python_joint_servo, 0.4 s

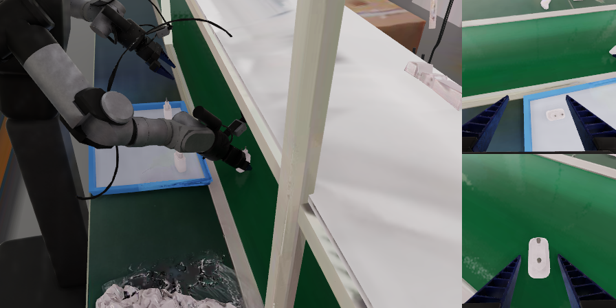R joints -41 -36 48 -64 -56 23 -96, 537 -151 13, 63 39 -67, 53 -85 1, 62. L joints -1 63 -23 -141 13 61 36, 373 235 176, 73 -13 -67, -17 -99 0, 99. Camera 234 -1228 843, 19 79 -58, 97 -23 1
right.servo_j([-0.719, -0.635, 0.837, -1.116, -0.973, 0.394, -1.673])
right.gripper.move(0.062)
left.servo_j([-0.010, 1.104, -0.406, -2.456, 0.220, 1.063, 0.634])
left.gripper.move(0.099)

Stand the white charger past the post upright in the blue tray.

right.servo_j([-0.728, -0.631, 0.848, -1.096, -1.012, 0.382, -1.699])
right.gripper.move(0.016)
left.gripper.move(0.100)
